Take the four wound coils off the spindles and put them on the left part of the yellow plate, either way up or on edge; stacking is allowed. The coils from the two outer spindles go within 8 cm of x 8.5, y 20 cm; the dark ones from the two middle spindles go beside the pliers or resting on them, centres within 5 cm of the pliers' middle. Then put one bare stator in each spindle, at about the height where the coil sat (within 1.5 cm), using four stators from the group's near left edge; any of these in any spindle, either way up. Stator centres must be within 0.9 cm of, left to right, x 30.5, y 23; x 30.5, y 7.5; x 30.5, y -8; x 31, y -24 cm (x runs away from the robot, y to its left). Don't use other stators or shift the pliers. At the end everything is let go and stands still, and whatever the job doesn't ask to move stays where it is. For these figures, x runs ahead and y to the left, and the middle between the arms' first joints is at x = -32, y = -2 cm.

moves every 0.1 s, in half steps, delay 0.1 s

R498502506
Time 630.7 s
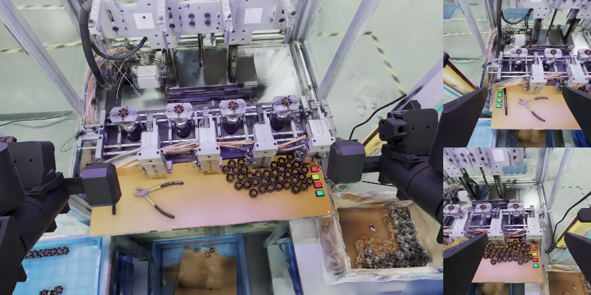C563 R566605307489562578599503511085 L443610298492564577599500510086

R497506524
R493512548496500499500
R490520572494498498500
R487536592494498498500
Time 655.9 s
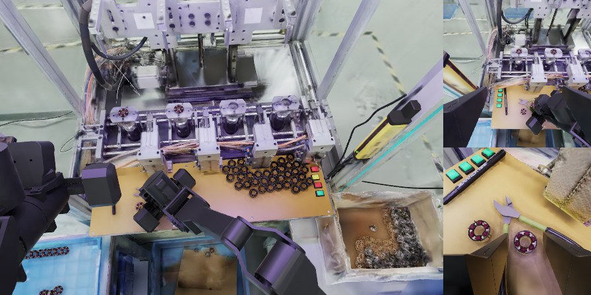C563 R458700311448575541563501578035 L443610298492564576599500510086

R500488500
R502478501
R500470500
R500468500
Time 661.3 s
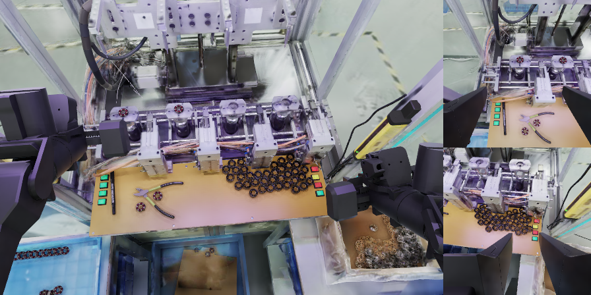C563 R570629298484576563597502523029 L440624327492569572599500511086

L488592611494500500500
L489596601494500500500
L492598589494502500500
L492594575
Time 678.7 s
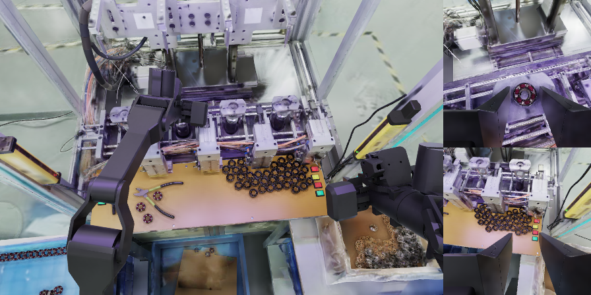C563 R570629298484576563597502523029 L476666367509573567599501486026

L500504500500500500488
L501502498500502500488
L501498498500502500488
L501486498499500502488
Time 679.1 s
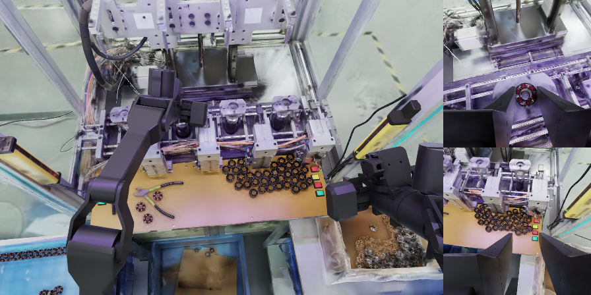C563 R570629298484576563597502523029 L476666367509573568599501486021

L501478498498500499488
L502470494500500500494
L501472488500502500494
L500472485500500500494
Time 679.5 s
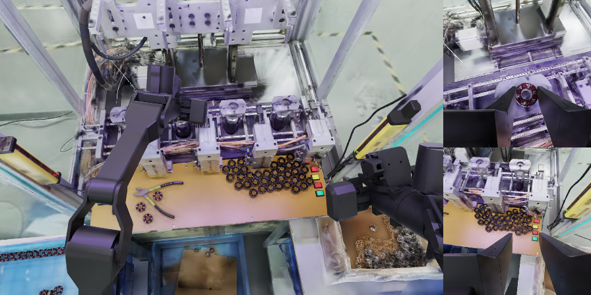C563 R570629298484576563597502523029 L476662366509574567599501485020

L498474485500500500504
L495472486
L495474486
L497474489
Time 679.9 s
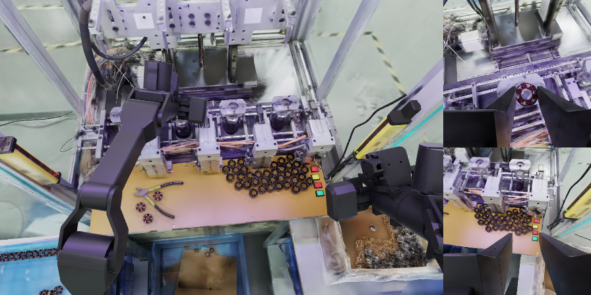C563 R570629298484576563597502523029 L476657363509574567599501485020

L498484493
L501496498
hold
hold
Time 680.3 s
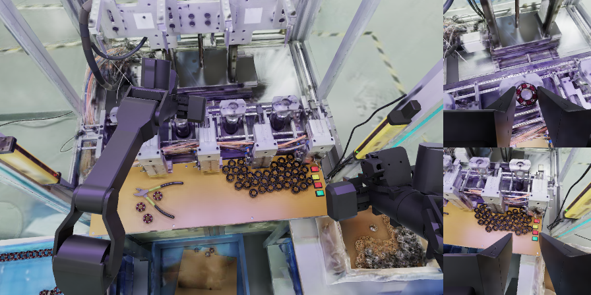C563 R570629298484576563597502523029 L476655362509574567599501485020

hold
L499500498
L496500491
L497498481
L496500470
L497500460
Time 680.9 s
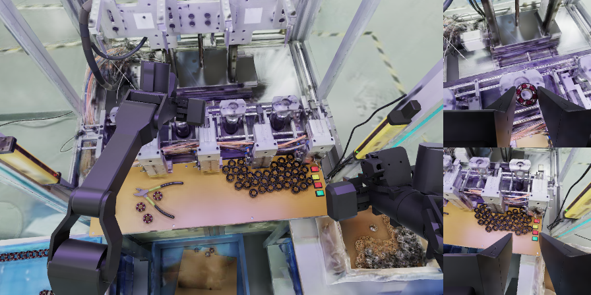C563 R570629298484576563597502523029 L475655358509574567599501485020

L495504451
L494506440
L491508433
L492512425
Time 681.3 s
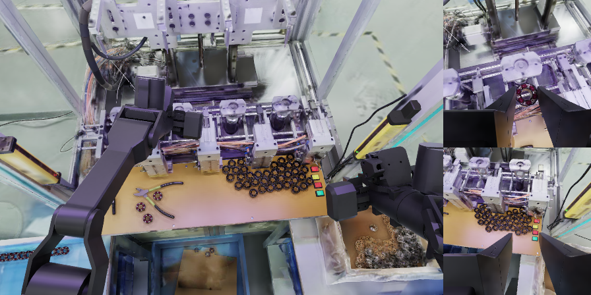C563 R570629298484576563597502523029 L474655348509574567599501485020

L487516418498500499500
L489520414
L487524411
L487528411
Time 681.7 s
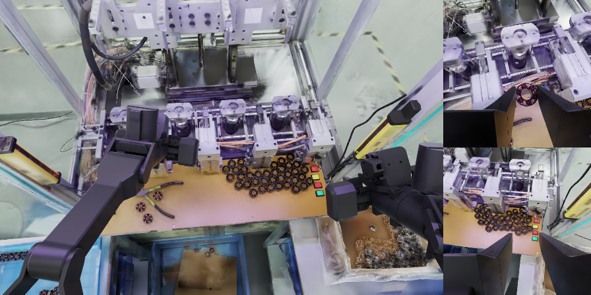C563 R570629298484576563597502523029 L471659329509574567599501485020

L489528414
L491526421
L490524431
L491522442
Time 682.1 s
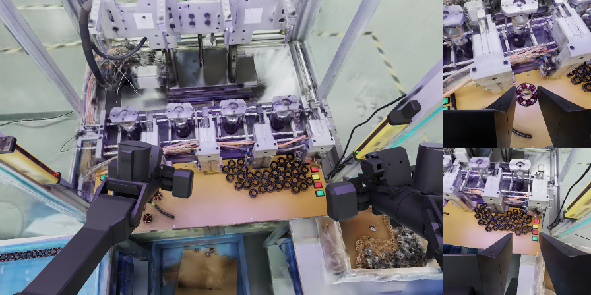C563 R570629298484576563597502523029 L469663315510574567599501485020

L493516457
L497510474
L499504489
hold
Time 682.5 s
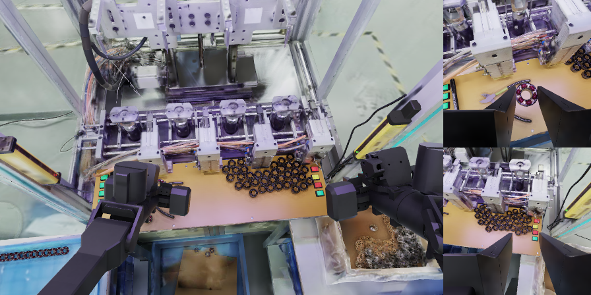C563 R570629298484576563597502523029 L468665309510574567599501485020

hold
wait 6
L500512500
L501522502
L499530502
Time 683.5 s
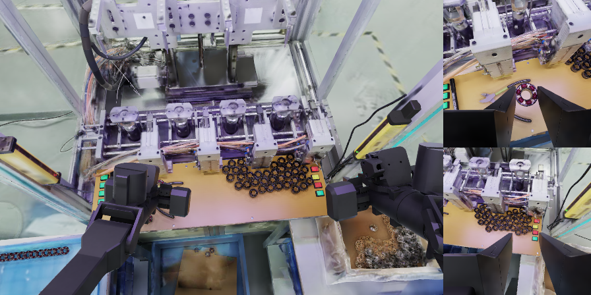C563 R570629298484576563597502523029 L468666309510573567599500485020

L500530500
L500530500
L499530502
L499532502
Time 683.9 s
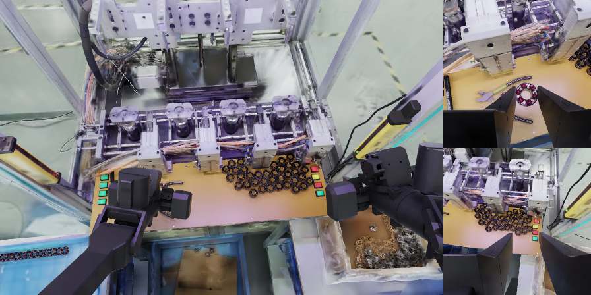C563 R570629298484576563597502523029 L468672309510574567599500485020

L500528500
L500526500
L499528502
L499530502
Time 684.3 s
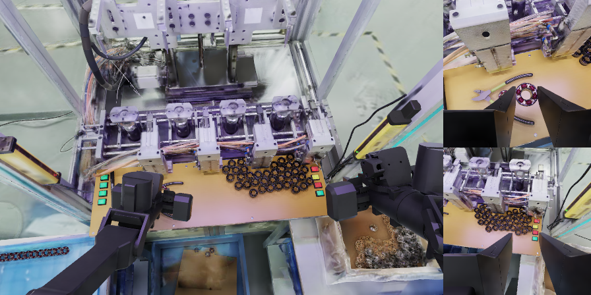C563 R570629298484576563597502523029 L468678309510574567599500485020

L500532500
L499528502
L499530502
L499530502
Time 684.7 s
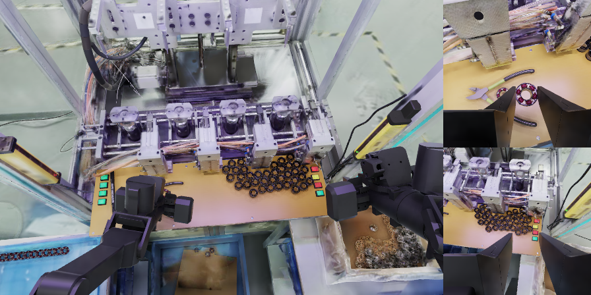C563 R570629298484576563597502523029 L468684309510574567599500485020

L500526500
L500526500
L502528501
L500530500
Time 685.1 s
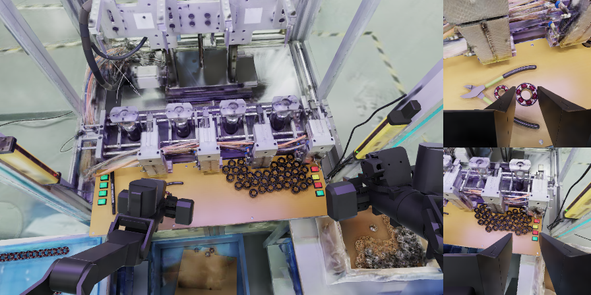C563 R570629298484576563597502523029 L468689309510574567599500485020

L500532500
L499530502
L499530502
L499530502
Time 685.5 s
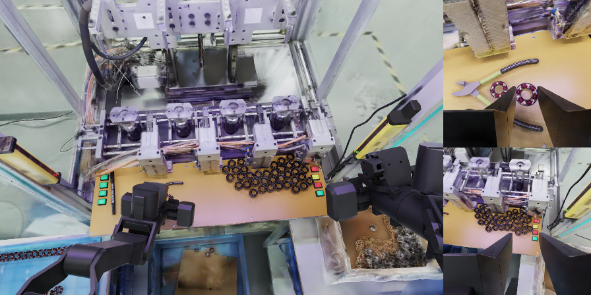C563 R570629298484576563597502523029 L468695309510574567599500485020

L500526500
L500524500
L498524499
L500514500
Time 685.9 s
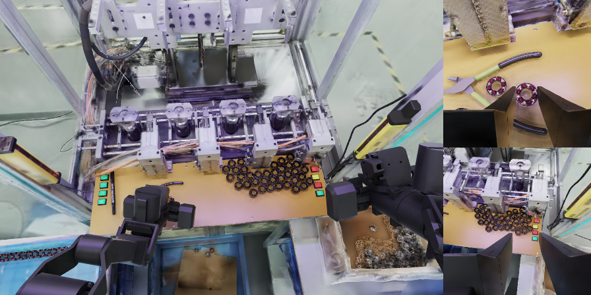C563 R570629298484576563597502523029 L468700309510574567599500485020

L502510501
L500508500
L500508500500502500516
L500504500500502500516
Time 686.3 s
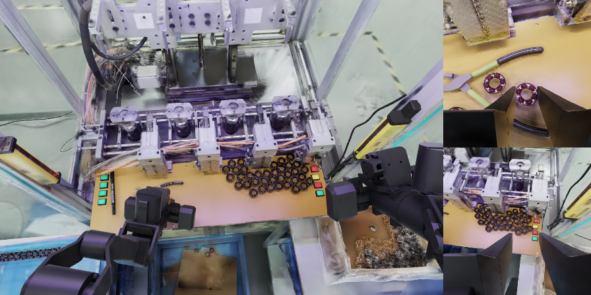C563 R570629298484576563597502523029 L468702309510573567599500485025

L500502500500500500511
L500500500
L500488500
L500478500
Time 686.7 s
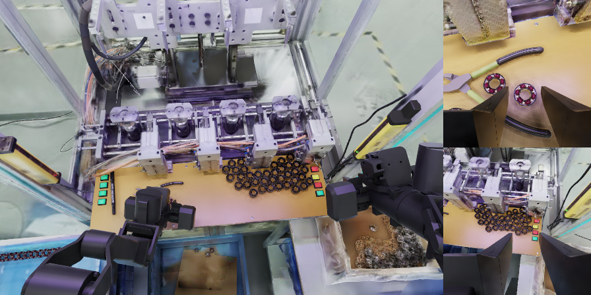C563 R570629298484576563597502523029 L468701309510573567599500485036

L500470500
L502468501
L500482500
L500482500500500500494
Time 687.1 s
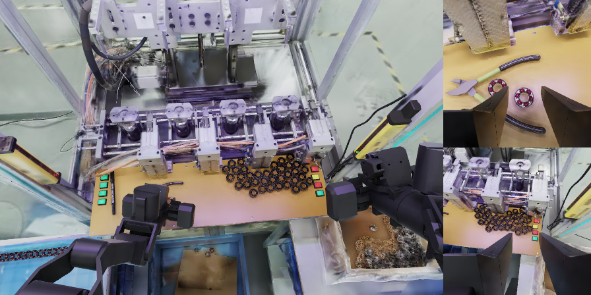C563 R570629298484576563597502523029 L468696309510574567599500485036

L501478498500500500494
L500482500
L500496500
hold
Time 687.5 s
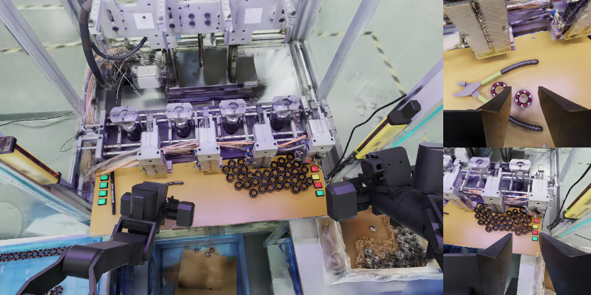C563 R570629298484576563597502523029 L468693309510573567599500485030

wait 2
L515500506
L555500517500506500500
L608498530504510499500
L655498531506514500500
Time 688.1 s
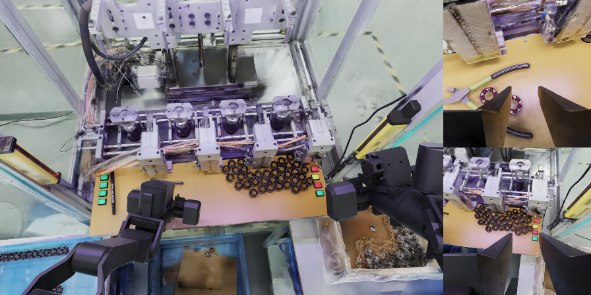C563 R570629298484576563597502523029 L478694312512573567598501481030

L690498519507514498500
L703498500507514496500
L692498480507514496500
L656500470507512496500
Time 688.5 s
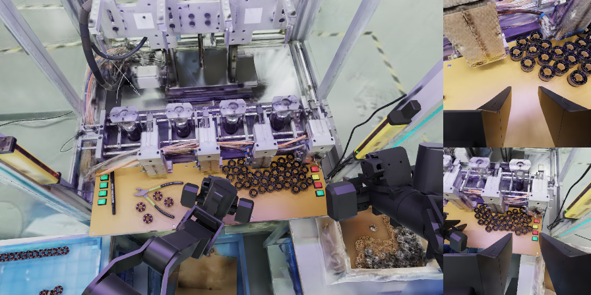C563 R570629298484576563597502523029 L517694313521569569596501471030

L600500476505506497500
L541500488
L506500500
hold
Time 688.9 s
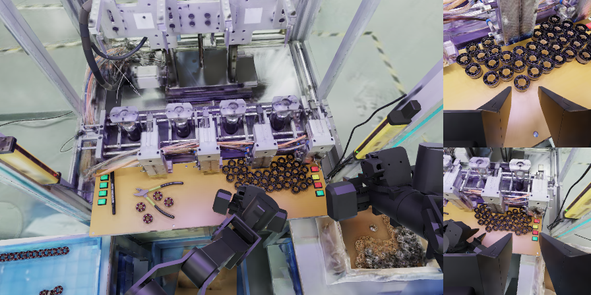C563 R570629298484576563597502523029 L529694310523567570595500468030

hold
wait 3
L503510505
L506522508
L506528510
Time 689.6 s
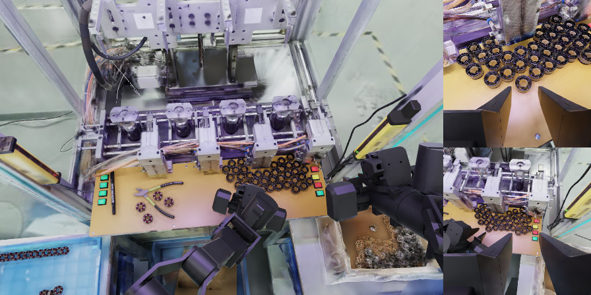C563 R570629298484576563597502523029 L530697311523567570595501468030

L506524508
L504524507
L504524509
L501520511
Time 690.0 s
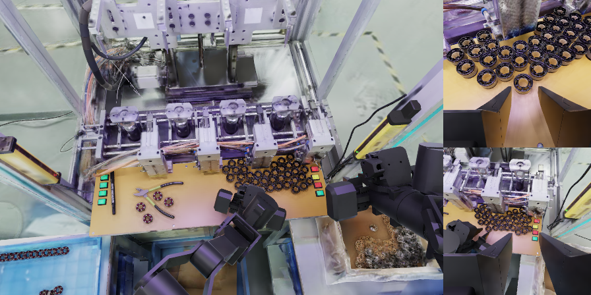C563 R570629298484576563597502523029 L530702312523567570595501468030

L503514511
L505504514
L506500514
L503500511
